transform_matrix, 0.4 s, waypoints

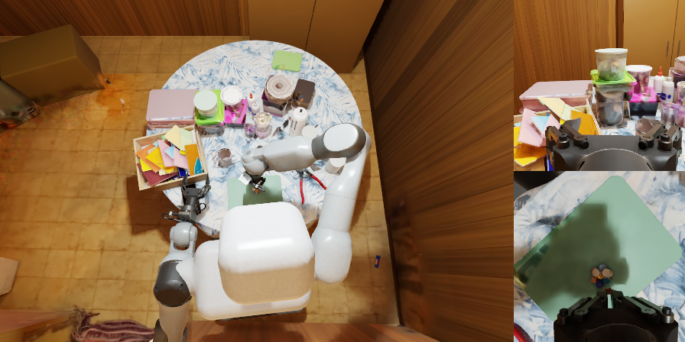R 372 -44 119, -1 0 -100, 67 74 -1, 8. L 419 210 211, 96 -14 -25, -15 -99 0, 89. Camera 19 -28 1360, 32 -2 -95, -10 -99 -1
right matrix: -0.740 0.673 -0.006 0.372 0.673 0.740 -0.002 -0.044 0.003 -0.005 -1.000 0.119; gripper: 0.008
left matrix: 0.243 -0.150 0.958 0.419 -0.038 -0.989 -0.145 0.210 0.969 -0.002 -0.246 0.211; gripper: 0.089

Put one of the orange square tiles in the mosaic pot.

right matrix: -0.741 0.672 -0.001 0.374 0.672 0.741 -0.004 -0.045 -0.002 -0.003 -1.000 0.121; gripper: 0.002
